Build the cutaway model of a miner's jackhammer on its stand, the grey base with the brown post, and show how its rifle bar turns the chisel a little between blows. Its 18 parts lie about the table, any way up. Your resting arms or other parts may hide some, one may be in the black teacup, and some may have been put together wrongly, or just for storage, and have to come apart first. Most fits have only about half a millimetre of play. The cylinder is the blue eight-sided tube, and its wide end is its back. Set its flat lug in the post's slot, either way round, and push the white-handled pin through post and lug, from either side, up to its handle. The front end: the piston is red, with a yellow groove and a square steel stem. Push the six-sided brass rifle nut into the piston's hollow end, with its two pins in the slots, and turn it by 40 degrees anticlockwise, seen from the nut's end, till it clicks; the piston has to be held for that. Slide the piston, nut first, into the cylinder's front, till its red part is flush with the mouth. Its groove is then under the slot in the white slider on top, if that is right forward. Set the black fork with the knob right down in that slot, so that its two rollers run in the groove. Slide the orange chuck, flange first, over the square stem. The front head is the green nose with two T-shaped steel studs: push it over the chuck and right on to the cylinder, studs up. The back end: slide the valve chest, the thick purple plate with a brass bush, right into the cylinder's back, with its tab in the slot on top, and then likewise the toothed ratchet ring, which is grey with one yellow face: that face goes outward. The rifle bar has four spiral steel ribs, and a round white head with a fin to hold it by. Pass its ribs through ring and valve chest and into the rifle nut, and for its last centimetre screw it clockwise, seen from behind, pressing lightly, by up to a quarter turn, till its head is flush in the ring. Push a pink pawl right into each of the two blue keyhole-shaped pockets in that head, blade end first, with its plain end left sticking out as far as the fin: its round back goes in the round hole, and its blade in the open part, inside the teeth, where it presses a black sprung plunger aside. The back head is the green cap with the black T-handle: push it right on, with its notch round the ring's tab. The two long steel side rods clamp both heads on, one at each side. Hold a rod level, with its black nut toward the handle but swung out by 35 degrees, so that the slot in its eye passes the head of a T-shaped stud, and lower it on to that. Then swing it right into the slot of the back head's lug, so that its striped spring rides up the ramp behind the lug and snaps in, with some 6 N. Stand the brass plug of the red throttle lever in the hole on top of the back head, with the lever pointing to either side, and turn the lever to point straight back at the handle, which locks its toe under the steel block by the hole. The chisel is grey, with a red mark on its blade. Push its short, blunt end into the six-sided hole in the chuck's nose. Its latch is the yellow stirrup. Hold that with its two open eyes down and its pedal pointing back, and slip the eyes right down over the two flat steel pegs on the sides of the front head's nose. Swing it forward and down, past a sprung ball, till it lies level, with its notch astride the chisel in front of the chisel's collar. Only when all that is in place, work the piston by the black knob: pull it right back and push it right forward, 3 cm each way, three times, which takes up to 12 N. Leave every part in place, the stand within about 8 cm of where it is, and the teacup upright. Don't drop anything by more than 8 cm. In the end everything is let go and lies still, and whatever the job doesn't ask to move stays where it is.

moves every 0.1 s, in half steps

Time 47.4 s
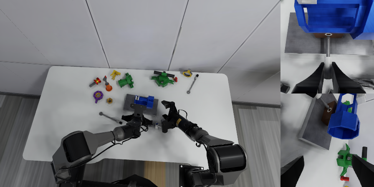C567 R528722316452558566488421561088 L493732308507587549599501483014

L505500503
L506502501
L506502501
L504502501
L504504501
L504504501
L502504500
L502504500
L502504500
L502504500
L502504500
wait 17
L502500502
L503500507
